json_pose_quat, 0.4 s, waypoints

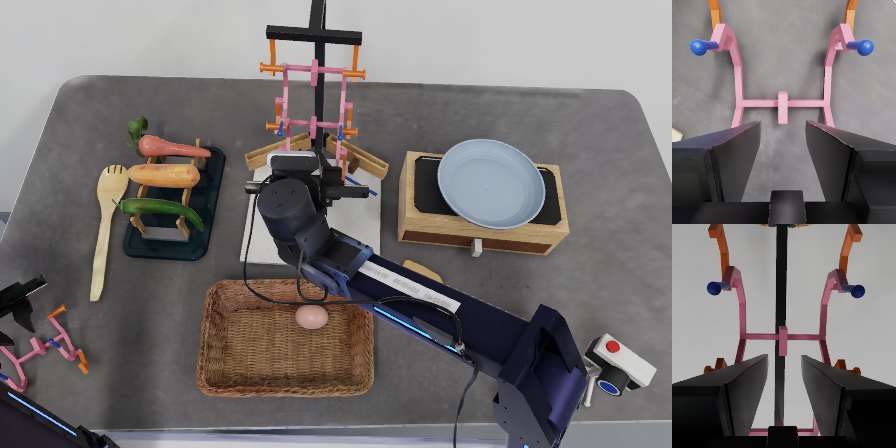R 436 28 270, 97 -2 -23, 2 100 -2, 25. L 206 496 66, -17 -14 -98, -61 79 0, 30. Camera -3 5 860, 48 -3 -88, 2 -100 4
{"right": {"position": [0.436, 0.028, 0.270], "rotation": [0.620, 0.002, 0.785, -0.013], "gripper": 0.025}, "left": {"position": [0.206, 0.496, 0.066], "rotation": [0.105, 0.321, -0.940, 0.038], "gripper": 0.030}}

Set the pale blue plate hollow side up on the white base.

{"right": {"position": [0.399, -0.039, 0.277], "rotation": [0.514, -0.256, 0.804, -0.156], "gripper": 0.026}}
